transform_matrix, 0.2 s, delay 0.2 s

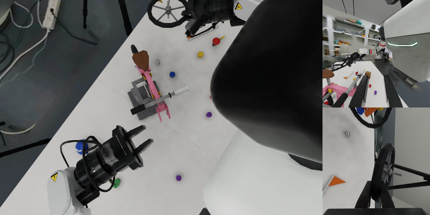R 381 -348 184, 77 25 -59, 61 0 79, 16. L 230 122 379, -35 -89 30, -89 42 19, 32. Camera 187 109 928, 9 -13 -99, -82 -57 0
right matrix: -0.192 0.614 0.766 0.381 0.969 -0.003 0.245 -0.348 0.153 0.789 -0.595 0.184; gripper: 0.016
left matrix: 0.295 -0.888 -0.353 0.230 0.198 0.418 -0.886 0.122 0.935 0.192 0.300 0.379; gripper: 0.032

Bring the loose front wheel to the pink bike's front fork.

right matrix: -0.336 0.357 0.872 0.326 0.942 0.127 0.311 -0.285 0.000 0.925 -0.379 0.255; gripper: 0.000
left matrix: 0.404 -0.876 -0.263 0.160 0.314 0.403 -0.860 0.113 0.859 0.265 0.438 0.350
